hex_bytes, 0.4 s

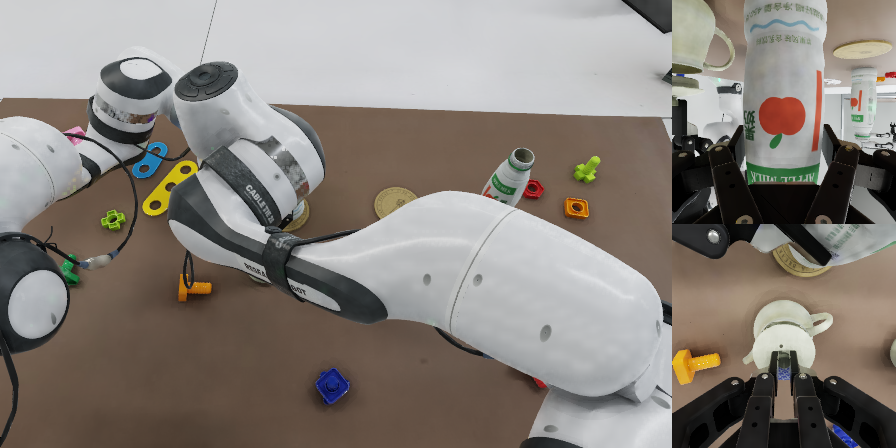R -131 652 357, 1 100 0, 100 -1 2, 13. L -98 632 474, 80 30 -52, 54 1 84, 65. Camera 762, 0 86 51, 100 0 0

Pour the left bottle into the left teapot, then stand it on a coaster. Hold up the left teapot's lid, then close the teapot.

800801882800800800FE786980681F800800800B52
